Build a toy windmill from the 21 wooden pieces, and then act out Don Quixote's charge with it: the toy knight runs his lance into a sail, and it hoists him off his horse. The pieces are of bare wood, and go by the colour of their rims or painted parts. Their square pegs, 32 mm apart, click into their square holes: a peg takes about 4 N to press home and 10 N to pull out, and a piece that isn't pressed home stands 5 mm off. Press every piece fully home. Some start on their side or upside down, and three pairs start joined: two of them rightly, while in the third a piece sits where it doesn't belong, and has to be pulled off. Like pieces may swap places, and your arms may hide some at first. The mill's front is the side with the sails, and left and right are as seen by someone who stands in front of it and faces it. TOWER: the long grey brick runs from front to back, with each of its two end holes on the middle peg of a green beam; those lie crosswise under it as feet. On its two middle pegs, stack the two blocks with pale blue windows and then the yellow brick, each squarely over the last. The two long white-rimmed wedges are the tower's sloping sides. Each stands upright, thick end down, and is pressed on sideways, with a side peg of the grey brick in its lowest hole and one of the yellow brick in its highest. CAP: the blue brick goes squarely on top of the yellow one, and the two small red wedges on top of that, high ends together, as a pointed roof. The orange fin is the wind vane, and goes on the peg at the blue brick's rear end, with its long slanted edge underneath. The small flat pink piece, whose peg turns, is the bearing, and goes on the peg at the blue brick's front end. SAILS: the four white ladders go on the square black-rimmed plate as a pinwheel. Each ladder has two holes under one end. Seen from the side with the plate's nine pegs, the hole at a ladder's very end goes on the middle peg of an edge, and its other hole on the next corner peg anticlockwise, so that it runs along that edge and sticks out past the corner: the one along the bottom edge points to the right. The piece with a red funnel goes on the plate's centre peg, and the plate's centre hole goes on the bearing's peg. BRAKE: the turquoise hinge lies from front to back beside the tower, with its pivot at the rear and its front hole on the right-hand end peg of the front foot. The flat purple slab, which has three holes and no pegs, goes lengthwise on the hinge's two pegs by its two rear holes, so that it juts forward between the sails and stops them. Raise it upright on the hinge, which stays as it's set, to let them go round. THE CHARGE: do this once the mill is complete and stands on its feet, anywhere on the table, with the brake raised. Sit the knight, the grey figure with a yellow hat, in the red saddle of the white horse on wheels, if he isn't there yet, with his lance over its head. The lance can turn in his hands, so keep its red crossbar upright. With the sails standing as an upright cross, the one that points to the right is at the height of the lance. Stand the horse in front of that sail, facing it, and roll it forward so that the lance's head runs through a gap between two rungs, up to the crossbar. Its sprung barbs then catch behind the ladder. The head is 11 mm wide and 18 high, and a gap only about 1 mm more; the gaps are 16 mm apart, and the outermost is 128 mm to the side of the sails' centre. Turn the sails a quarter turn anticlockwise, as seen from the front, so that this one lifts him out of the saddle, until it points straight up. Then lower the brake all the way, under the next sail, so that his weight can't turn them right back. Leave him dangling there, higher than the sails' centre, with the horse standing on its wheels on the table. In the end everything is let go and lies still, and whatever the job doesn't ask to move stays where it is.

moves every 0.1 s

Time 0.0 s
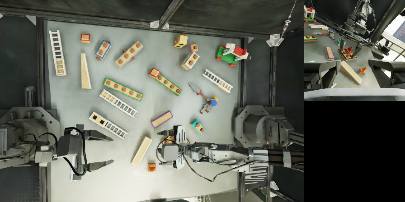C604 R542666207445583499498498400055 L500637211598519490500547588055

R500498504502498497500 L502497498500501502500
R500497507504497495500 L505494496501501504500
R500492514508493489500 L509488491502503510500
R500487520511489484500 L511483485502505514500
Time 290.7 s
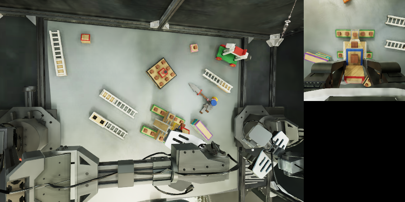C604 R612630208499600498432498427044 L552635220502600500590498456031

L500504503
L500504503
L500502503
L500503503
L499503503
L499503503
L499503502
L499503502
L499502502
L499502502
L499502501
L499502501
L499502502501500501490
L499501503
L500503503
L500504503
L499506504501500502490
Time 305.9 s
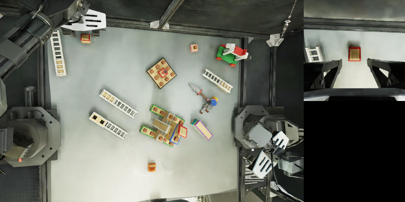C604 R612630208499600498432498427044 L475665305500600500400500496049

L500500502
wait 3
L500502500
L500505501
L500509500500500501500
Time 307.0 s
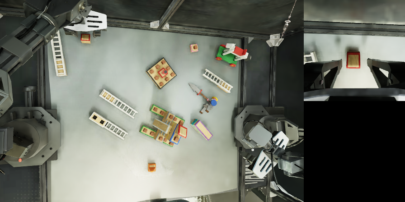C604 R612630208499600498432498427044 L475671307500600502400501496049

L498519495
L498516495
L498514495
L498511495
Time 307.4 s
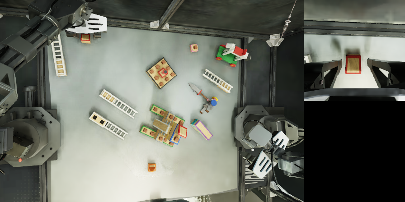C604 R612630208499600498432498427044 L475675307500600502400500496049

L498508495
L498505495
L498504495
L498504495
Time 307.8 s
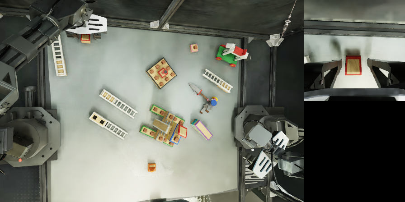C604 R612630208499600498432498427044 L475676307500600502400500496049

L498503495
L499502497
L499501498
L499501498
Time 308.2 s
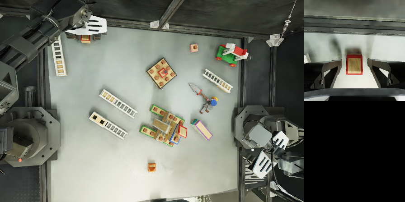C604 R612630208499600498432498427044 L475677306500600501400500496049

hold
hold
hold
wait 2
L501500500500500501460
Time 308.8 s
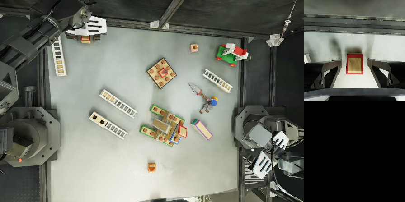C604 R612630208499600498432498427044 L475677306500600501400500496049

L501499500500500501460
L501500500500500500464
L502499501500501500470
L502499501500501500470
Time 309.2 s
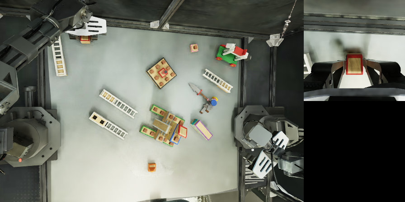C604 R612630208499600498432498427044 L474677305499600500400499495031

L501499501500500500470
L501499501
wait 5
L500498500
L500497500
L501493501
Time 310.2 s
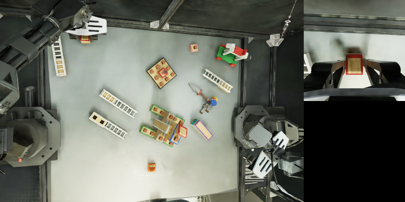C604 R612630208499600498432498427044 L475677305499600500400499496031

L502490501500501500490
L509479501501508500490
L516470500501514499490
L530457498501526499490
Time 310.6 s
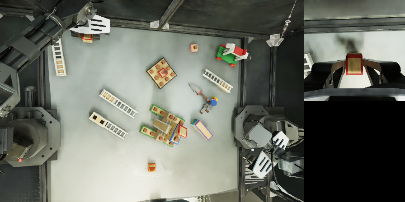C604 R612630208499600498432498427044 L477673305498600499400498503031

L540449496501534499490
L551447489501544499490
L556447483501550499490
L560449476501554499490
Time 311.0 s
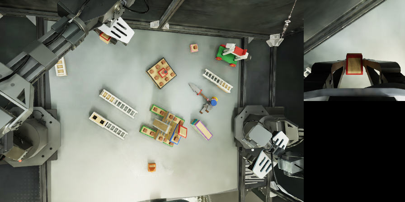C604 R612630208499600498432498427044 L496654301499600500420499560031

L560453470500555499490
L558460464500556499490
L556464460500557500490
L554468454500558500490
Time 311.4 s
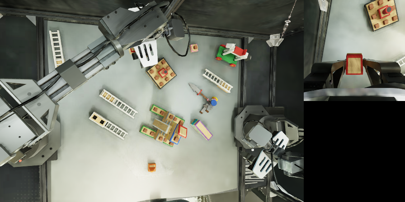C604 R612630208499600498432498427044 L517641289500600501481499598031

L552470450499558500490
L548472445499558500490
L545474441499557500490
L540476437499557500490
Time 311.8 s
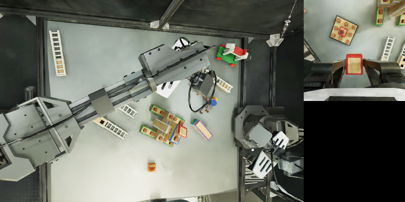C604 R612630208499600498432498427044 L534631270500600500552500585031

L536477434499558500490
L531479430499558500490
L526481429499557500490
L520483427499556500490
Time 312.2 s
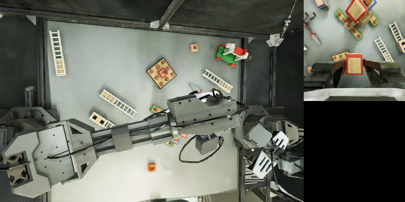C604 R612630208499600498432498427044 L546625245499600500596501527031

L515484426499556500490
L508487433499550500490
L504491441499543500490
L500496460499529500490
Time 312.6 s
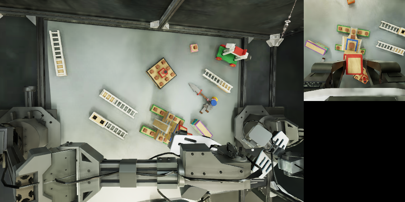C604 R612630208499600498432498427044 L550621223499600500596501472031

L499499474499519500490
L498502489499509500490
L498503496499504500490
L497503499
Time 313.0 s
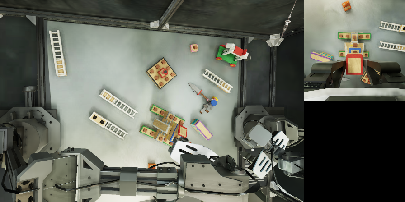C604 R612630208499600498432498427044 L550623217499600500590501457031

L497499500
L497497501
L497495500
L497495500
L496495500
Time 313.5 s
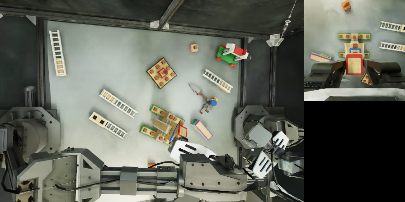C604 R612630208499600498432498427044 L550624217499600499590501456031

L496495500
L498495500
L499497500
L499498502
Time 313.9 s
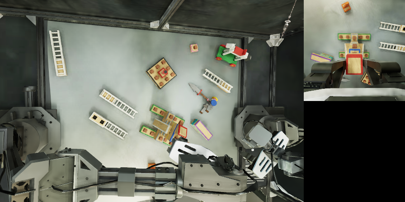C604 R612630208499600498432498427044 L550623217499600499590500456031

L499498501
hold
hold
hold
L500502501
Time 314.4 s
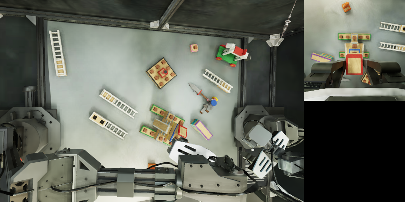C604 R612630208499600498432498427044 L550622217499600499590500456031

L500503500
L501505501
L501507500
L501508500501500499490
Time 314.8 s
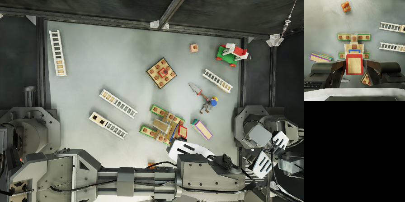C604 R612630208499600498432498427044 L550624217499600499590500456031

L500508500
L500507500
L500508501
L500509501
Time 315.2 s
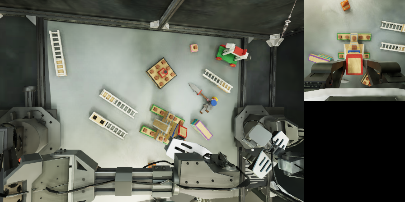C604 R612630208499600498432498427044 L549627217500600499590500456031

L501507501
L501505501
L501506502
L501505502
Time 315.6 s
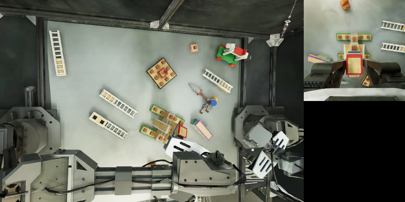C604 R612630208499600498432498427044 L550629217500600499590500456031

L501504503501500499490
L502504502
L502503503
L501501502
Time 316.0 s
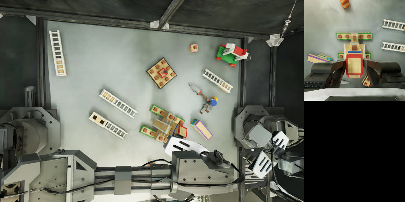C604 R612630208499600498432498427044 L550630217501600500590499455031

L501501502
L501501502
L500501502
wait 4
L500502500
L500503500
